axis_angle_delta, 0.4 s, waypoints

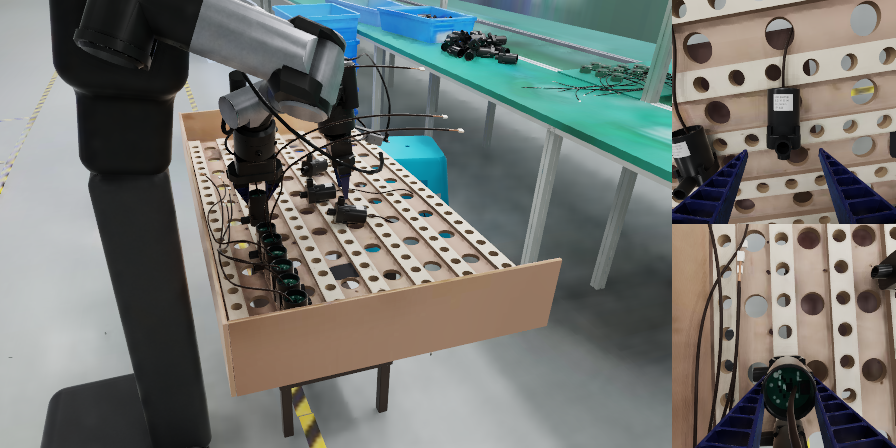R 197 105 104, 1 42 -91, 100 -1 1, 43. L 413 105 99, 15 -4 -99, -13 -99 2, 74. Camera 22 -1040 666, 27 83 -48, 95 -31 0

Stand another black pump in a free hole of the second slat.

right position: -0.1 0.4 -1.2; rotation: 0.89 -0.44 0.12 0.2; gripper: 0.0
left position: 0.4 -0.1 -3.1; rotation: -0.71 0.03 -0.70 0.8; gripper: 7.4
